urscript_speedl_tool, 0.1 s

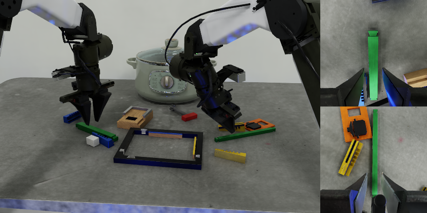R 169 335 705, 47 87 17, 35 0 -94, 22. L -175 328 739, 0 100 0, 60 0 80, 28. Camera 368, 0 37 93, 100 0 0

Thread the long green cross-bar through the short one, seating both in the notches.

speedl(in_tool([-0.034, 0.005, 0.076, 0.00, 0.00, 0.00]), a=5) # right
rq_move(193) # right
speedl(in_tool([0.004, -0.005, 0.075, 0.00, 0.00, 0.00]), a=5) # left
rq_move(175) # left
